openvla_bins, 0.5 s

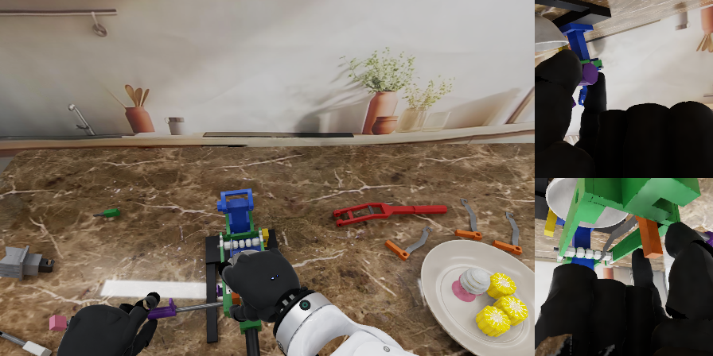R -55 191 498, -72 51 48, 15 78 -61, 25, tips 5 -130 199, 15 -160 189, -25 -133 94, -8 -135 88, 8 -125 80. L -186 224 507, 64 2 77, -11 -99 12, 13, tips -1 138 196, 5 154 185, -23 131 94, -13 128 84, 4 124 76. Camera 625, 0 -69 -73

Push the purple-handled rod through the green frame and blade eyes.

122 128 126 128 129 127 0 135 120 123 131 136 122 128 128 128 128 128 128 128 128 128 128 128 128 128 128 128 0 128 128 128 128 128 128 128 128 128 128 128 128 128 128 128
